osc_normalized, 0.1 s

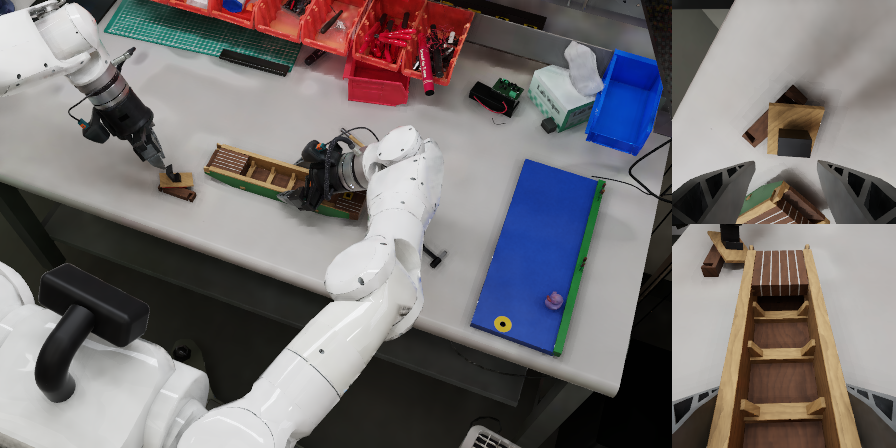R 537 51 23, -12 78 -61, 99 15 0, 66. L 445 272 73, 3 -42 -91, 64 71 -30, 37. Camera -101 -397 1181, 45 24 -86, 48 -88 0

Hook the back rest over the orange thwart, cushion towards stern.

[0.000, 0.000, 0.000, 0.000, 0.000, 0.000, 0.41, -0.010, 0.012, 0.003, -0.028, -0.003, -0.026, 0.11]
